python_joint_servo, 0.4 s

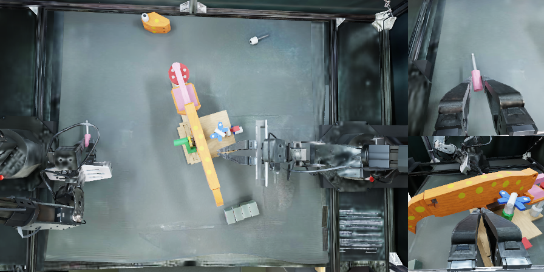R joints -2 -11 63 -3 -39 5, 7 -73 167, 0 97 -24, 100 -1 -4, 0. L joints -35 6 52 -139 -76 27, 33 279 54, 80 3 -60, 3 -100 -2, 13. Camera 10 10 846, 5 -6 -100, 1 -100 6
right.servo_j([-0.042, -0.196, 1.102, -0.046, -0.685, 0.079])
right.gripper.move(0.000)
left.servo_j([-0.605, 0.103, 0.908, -2.423, -1.329, 0.464])
left.gripper.move(0.013)

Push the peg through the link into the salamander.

left.servo_j([-0.609, 0.094, 0.902, -2.414, -1.329, 0.467])
left.gripper.move(0.000)
